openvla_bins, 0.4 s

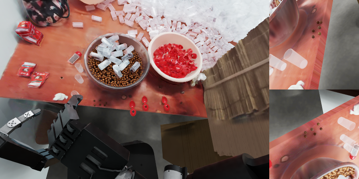R -146 152 399, -2 -4 100, 26 96 4, 114, tips -112 -41 144, -161 -173 131, -136 -195 131, -110 -215 123. L -333 122 470, 30 -70 65, 77 58 27, 114, tips -112 41 144, -161 175 130, -136 196 130, -109 215 122. Camera 585, 13 -32 -94

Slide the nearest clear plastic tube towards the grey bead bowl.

128 128 128 128 128 128 255 128 128 128 128 128 128 128 128 128 128 128 128 163 101 146 148 148 75 255 128 128 128 128 128 128 128 128 128 128 128 128
